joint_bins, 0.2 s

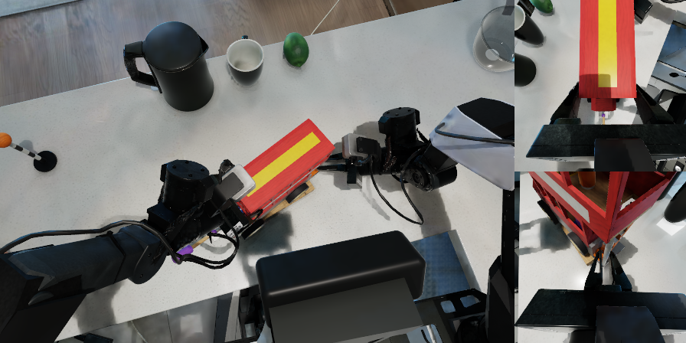R joints 11 125 -40 -49 48 -46, 356 -129 87, 25 83 -50, 96 -29 0, 10. L joints -40 99 -43 -20 -6 26, 299 51 191, 33 -62 -71, -89 -46 -1, 78. Camera 169 52 816, 26 -5 -96, -18 -98 0

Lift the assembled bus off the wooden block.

128 128 128 129 128 127 0 128 128 128 128 128 128 93
